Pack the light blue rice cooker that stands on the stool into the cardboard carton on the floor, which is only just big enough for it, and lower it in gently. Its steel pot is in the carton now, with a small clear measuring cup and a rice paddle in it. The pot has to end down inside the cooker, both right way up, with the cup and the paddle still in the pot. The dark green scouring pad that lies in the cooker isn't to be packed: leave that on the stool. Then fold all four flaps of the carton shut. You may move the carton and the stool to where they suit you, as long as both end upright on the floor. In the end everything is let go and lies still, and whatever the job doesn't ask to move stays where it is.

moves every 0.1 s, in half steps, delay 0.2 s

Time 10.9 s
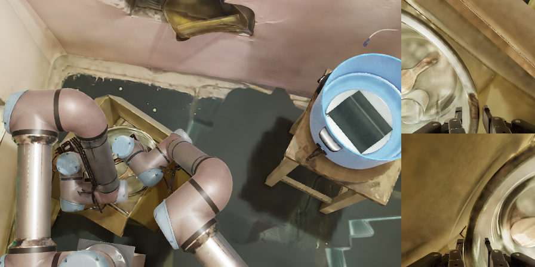C576 R456955333528596504405528491029 L387947327493598519400495492030

R502504502
hold
hold
hold
hold
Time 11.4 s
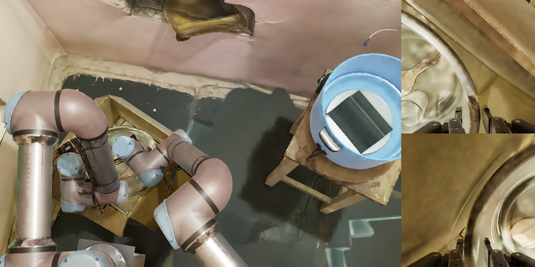C576 R457956333528596504405528491029 L387948326493598519400495492030

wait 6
R500500500500500500470 L498498502500500502470
R500500500500500500470 L498498502500500502470
R500500500500500500470 L498498502500500502470
hold
R500500500500500500483 L500500500500500500484
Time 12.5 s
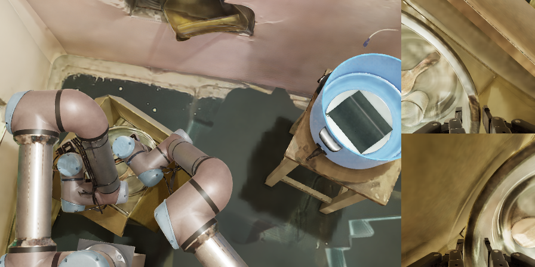C576 R457956333528596504405528491017 L387948326493598519401494492016

R504500500500500498483 L496500500500498500490
R504500500500500498483 L498500500500498500490
L498500498500498500490
L498500498
L498500498
L498500498
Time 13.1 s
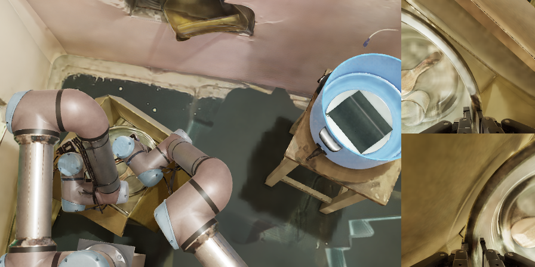C576 R456956333528596504404528491017 L387948327493598519401494491010

L498500498
L498500500
L496500500
R502496502 L496496500
R502490502 L496492500
R502474504 L496478502
R503458506 L496464502502500500490
R503430510504502496490 L497442506504500498491
R503408512506502495490 L497422508506500495491
R504374514507502493490 L497394508507500493491
R504346514509500491490 L497372506509500491491
